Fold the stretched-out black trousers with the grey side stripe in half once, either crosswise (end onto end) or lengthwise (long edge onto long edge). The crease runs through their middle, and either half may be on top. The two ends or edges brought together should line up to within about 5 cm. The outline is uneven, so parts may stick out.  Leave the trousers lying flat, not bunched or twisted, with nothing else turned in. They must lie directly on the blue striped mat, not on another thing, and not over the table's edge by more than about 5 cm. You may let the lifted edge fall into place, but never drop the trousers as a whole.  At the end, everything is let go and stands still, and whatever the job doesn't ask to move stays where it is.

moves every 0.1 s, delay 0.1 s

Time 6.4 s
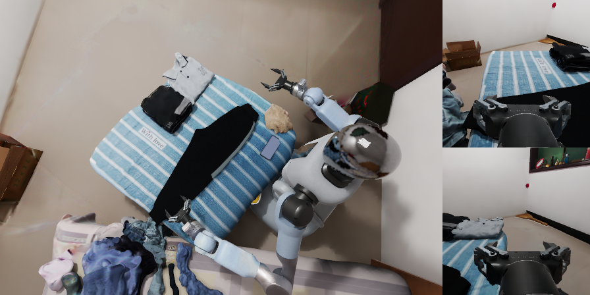C578 R564816425421525555557501582103e690806321 L437822247438552559568498573104e566774164

L487512464497498498500
Re504497504 L490508474
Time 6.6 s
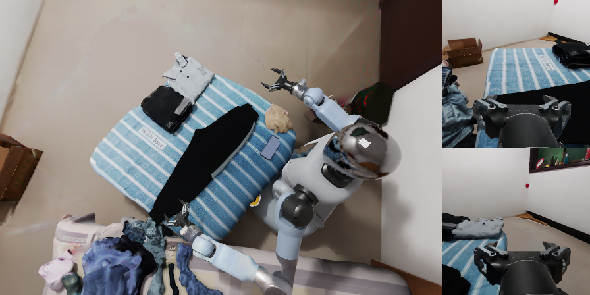C578 R564816425421525555557501582103e690806322 L434825240439554557568498574104e565771162

Re504497504 L491510475498499498500
L489512472497499498500e491489496
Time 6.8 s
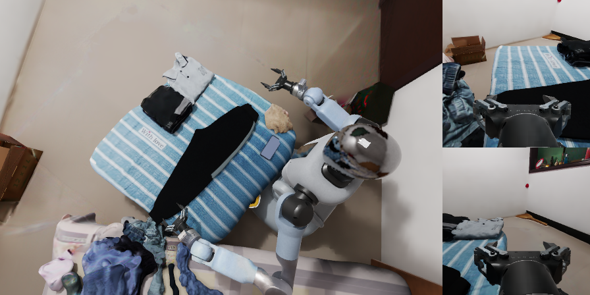C578 R564816425421525555557501582103e691806322 L433827236439555557567498574104e564770162

L486514467497498498500
L492511476
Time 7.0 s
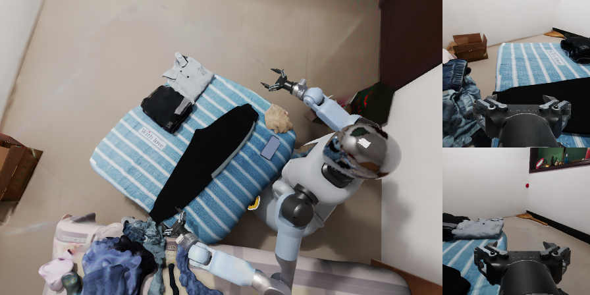C578 R564816425421525555557501582103e691806322 L430830229439557555566499575104e562768161

L493509480499498499500
L493509483498499499500
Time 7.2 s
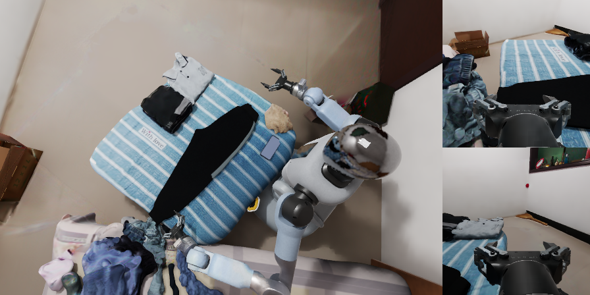C578 R564816425421525555557501582103e691806322 L429831225439558554565499576104e561767161

L494509485
L495508487499499499500
